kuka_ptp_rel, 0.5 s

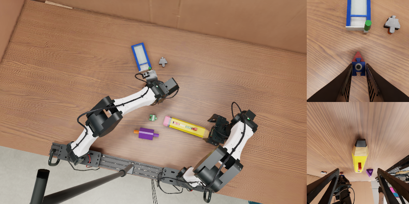R joints -31 99 62 -70 -26 61, 238 -310 87, 4 47 -88, -100 10 0, 85. L joints -44 131 97 -47 -30 -73, 400 -13 38, 45 25 -86, 51 -86 1, 28. Camera 55 -100 1172, 23 5 -97, 21 -98 0

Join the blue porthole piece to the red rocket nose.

R: GRIP(84.9)
L: PTP_REL {A1 -0.26, A2 0.32, A3 -0.08, A4 -0.20, A5 -0.27, A6 0.24}
L: GRIP(21.7)
